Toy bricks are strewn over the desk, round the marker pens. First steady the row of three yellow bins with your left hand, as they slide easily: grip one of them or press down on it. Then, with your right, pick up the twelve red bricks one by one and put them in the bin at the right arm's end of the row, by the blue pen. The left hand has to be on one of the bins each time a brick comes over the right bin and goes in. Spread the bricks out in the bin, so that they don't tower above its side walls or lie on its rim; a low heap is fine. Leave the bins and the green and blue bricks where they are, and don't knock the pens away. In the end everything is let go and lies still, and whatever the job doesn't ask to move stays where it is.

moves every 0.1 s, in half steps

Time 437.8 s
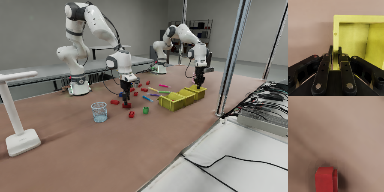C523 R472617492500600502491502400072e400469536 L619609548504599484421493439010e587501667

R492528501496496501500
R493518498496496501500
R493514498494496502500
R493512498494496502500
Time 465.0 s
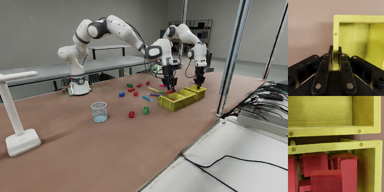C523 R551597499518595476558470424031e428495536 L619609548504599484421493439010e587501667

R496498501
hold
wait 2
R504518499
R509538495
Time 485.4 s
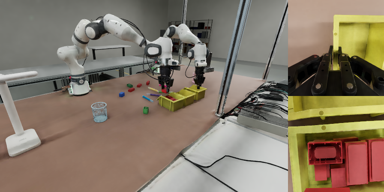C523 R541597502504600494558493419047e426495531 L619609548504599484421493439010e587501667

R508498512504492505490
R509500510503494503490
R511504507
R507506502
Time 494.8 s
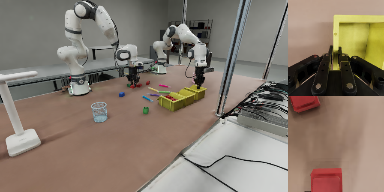C523 R481611572502600499583498444031e398464554 L619609548504599484421493439010e587501667

R593408367487512494490
R606432360491514497490
R614450358492512496490
R621462360493510498490
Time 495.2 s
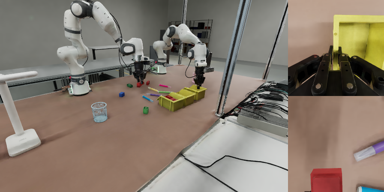C523 R497599552508599493577489437031e397464552 L619609548504599484421493439010e587501667

R628474364493512498490
R633478364493512498490
R635484366492514496490
R638488367494516496490
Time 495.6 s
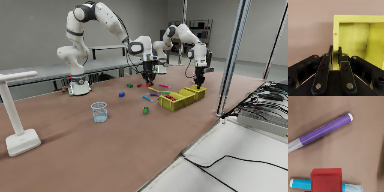C523 R516596530511599488572484432031e406471543 L619609548504599484421493439010e587501667

R638494369494516496490
R641498370492516494490
R638502375492516494490
R636504380492514494490
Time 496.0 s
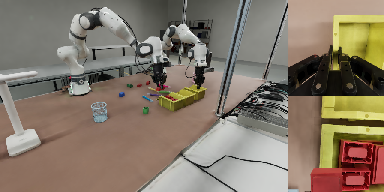C523 R535596510514598483565478427031e417483536 L619609548504599484421493439010e587501667

R625502394494512496490
R615500402494512496490
R599496417495510497490
R587494430495506497490
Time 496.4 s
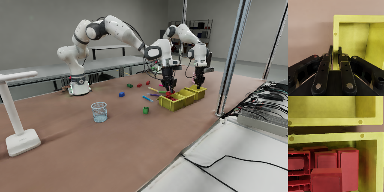C523 R550598495516597480558474423031e427497532 L619609548504599484421493439010e587501667

R560490457
R537486479
R519482494
R509478501499494503490
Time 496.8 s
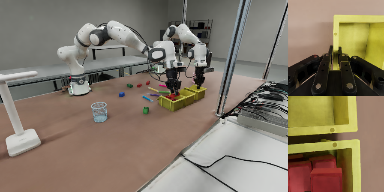C523 R556600491517596479556472422031e431505531 L619609548504599484421493439010e587501667

R503476503497494505490
R501478502499494503490
R499486503
R496494501
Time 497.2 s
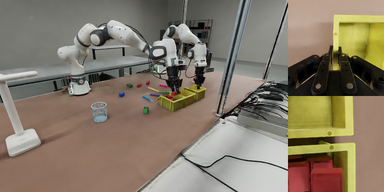C523 R557597491517596478558472423031e432505531 L619609548504599484421493439010e587501667

R492500501
R492500502
R493500504
R494500506
R494500506
R494500506
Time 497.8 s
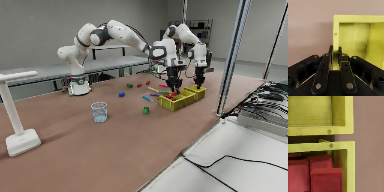C523 R556597490517596478558472424031e432505531 L619609548504599484421493439010e587501667

R496500506
R497500503
hold
hold
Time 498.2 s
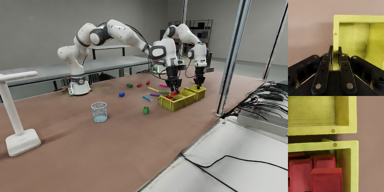C523 R556597491516596478558473423031e431504532 L619609548504599484421493439010e587501667

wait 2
R504500499
R504500499
R504500499
R504500501
R504500501
hold
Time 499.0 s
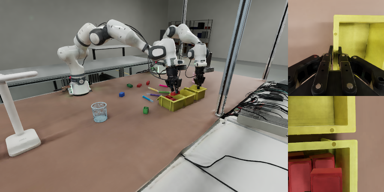C523 R556596491517596478558473423031e431504531 L619609548504599484421493439010e587501667

hold
R510516497
R518532492
R522546489
R527554485
R529552484
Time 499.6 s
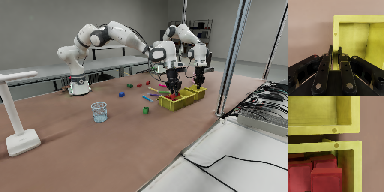C523 R556601490516596479558474423031e432507531 L619609548504599484421493439010e587501667

R527546485
R523532488
R520522491
R513512496496500499514
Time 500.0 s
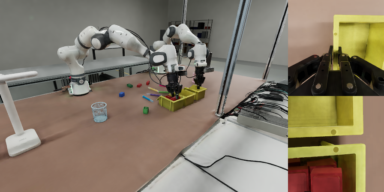C523 R557606490516597480558474423031e434511530 L619609548504599484421493439010e587501667

R508504498496500499509
R502498499496500499509
R496492501
R491470505
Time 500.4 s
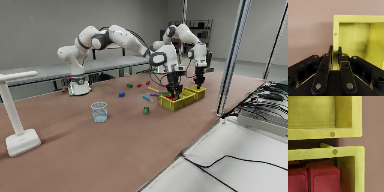C523 R558606490517596480558473423040e433510530 L619609548504599484421493439010e587501667

R486448509
R469430535497496505500
R453420562499490509500
R425440604502486514500
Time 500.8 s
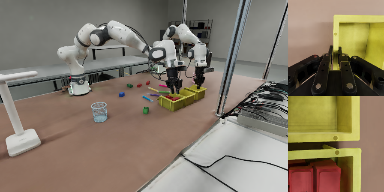C523 R557597494519596480560472425040e431503532 L619609548504599484421493439010e587501667

R401462635503482516500
R384486653504480518538
R375500658504478518538
R376504656505478515537
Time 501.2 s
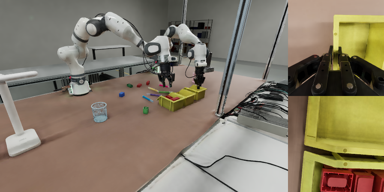C523 R544595517513598484571480432060e424488537 L619609548504599484421493439010e587501667

R379504653504480513524
R383502650504480511512
R387500650505480509500
R391498649504480507500
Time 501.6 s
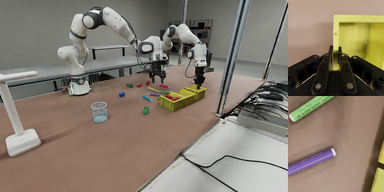C523 R529597541509599490579487440078e416478543 L619609548504599484421493439010e587501667

R393498648504480507500
R396496645502480508500
R398496647502480508500
R403496647504480507500
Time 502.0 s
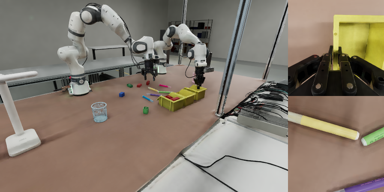C523 R513598565505600494586493450078e409471550 L619609548504599484421493439010e587501667

R405496649504480507500
R411494640504480505500
R417494632503480503500
R426492616503482503500
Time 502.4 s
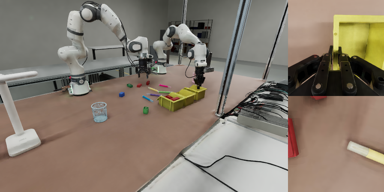C523 R500599587501600498591498459078e405468556 L619609548504599484421493439010e587501667

R435492603503484501500
R448490586503486501500
R459490574502488499500
R478488547502492499500
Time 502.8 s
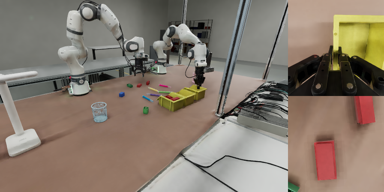C523 R490600601499600500594501466078e402466559 L619609548504599484421493439010e587501667

R492488526
R502488508
R507488502
R507486502
R507486502
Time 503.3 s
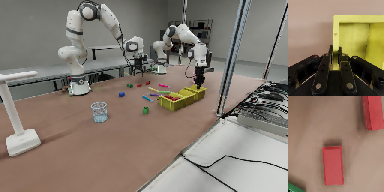C523 R489600603499600501594502467078e402465560 L619609548504599484421493439010e587501667

R507488502
R504490501
R503494501
hold
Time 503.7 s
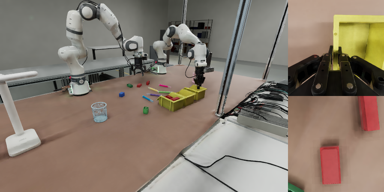C523 R490598603500600500594500467078e401465561 L619609548504599484421493439010e587501667

hold
hold
hold
hold
hold
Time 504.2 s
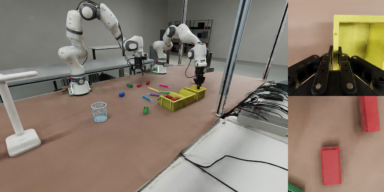C523 R490598603500600500595500467078e401465561 L619609548504599484421493439010e587501667

R506522506
R511544515500498500500
R516572524500496500500
R524598528500494500500
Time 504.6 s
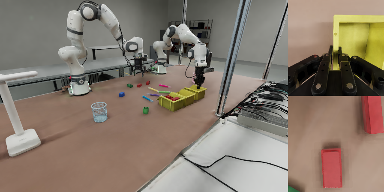C523 R490602604500600500595500469078e403466561 L619609548504599484421493439010e587501667

R525608525
R526610521
R526596517
R523582512
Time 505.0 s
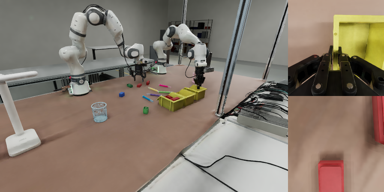C523 R490615606499600500596502471078e413473560 L619609548504599484421493439010e587501667

R515564508
R506550504
R503532503
R506520504
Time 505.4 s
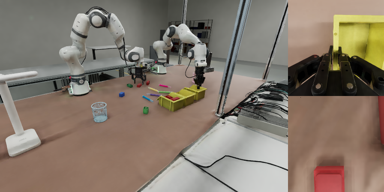C523 R490621606498600501596502471078e417476560 L619609548504599484421493439010e587501667

R506514504
R508512504
R508512504499502496460
R508512504499502496460
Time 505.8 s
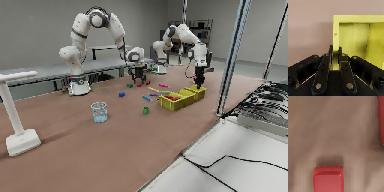C523 R490621606499600500596501471069e417476560 L619609548504599484421493439010e587501667

R506512504499502496460
R504512505499502498460
R501508504500500500460
R503502503500500500463
